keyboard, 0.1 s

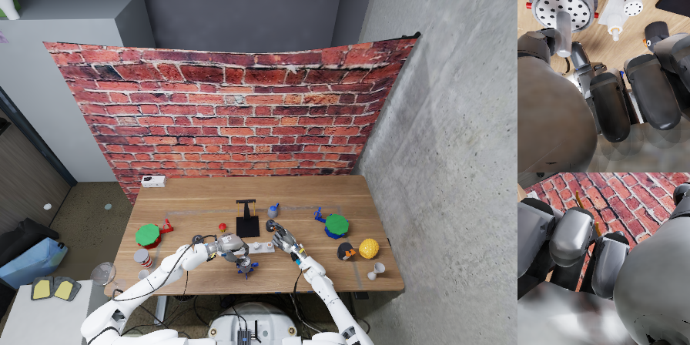R 59 1122 624, -79 -60 9, 39 -61 -69, 61, tips -73 -128 230, -69 -203 230, -30 -140 134, -6 -137 139, 10 -146 127. L -75 1164 487, 31 94 -16, 46 0 89, 10, tips -53 160 214, -54 179 215, -28 153 120, -7 157 116, 12 162 110. Camera 1339, -1 76 65, 100 1 0

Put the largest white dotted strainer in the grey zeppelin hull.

R> a2 f4 w4 i1 l3 z3 L> f1 w1 x10
